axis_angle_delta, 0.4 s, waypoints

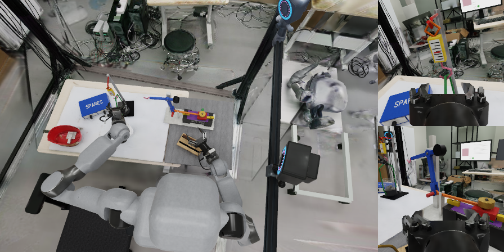R 471 -25 149, 77 60 -21, 61 -79 0, 87. L 583 470 233, 81 41 -42, 36 -91 -21, 71. Camera 62 -32 1294, 36 2 -93, 10 -99 1

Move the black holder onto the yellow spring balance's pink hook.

right position: 0.0 0.0 0.0; gripper: 8.8
left position: -5.0 -2.6 2.9; rotation: -0.04 0.84 -0.54 0.9; gripper: 8.8
